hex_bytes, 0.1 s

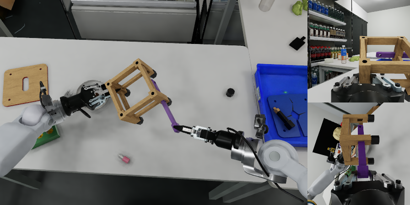R 76 726 282, -86 34 37, 43 88 21, 28. L -131 764 450, 91 2 41, 41 1 -91, 24. Camera 896, 0 89 45, 100 0 0

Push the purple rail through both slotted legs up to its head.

811803810800800800FFF80581E7FE800800800FFF
